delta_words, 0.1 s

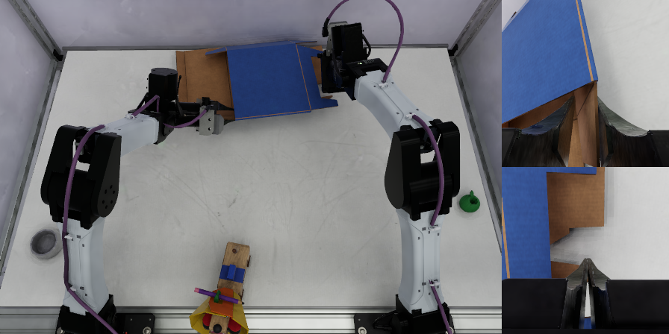R 191 804 613, -7 73 68, 99 -2 12, 0. L -56 805 519, 95 28 14, -6 60 -80, 21. Camera 869, -1 91 42, 100 1 0

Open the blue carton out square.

R left 21 down 1 away 4 tipaway 2 tipleft 1 L close 1
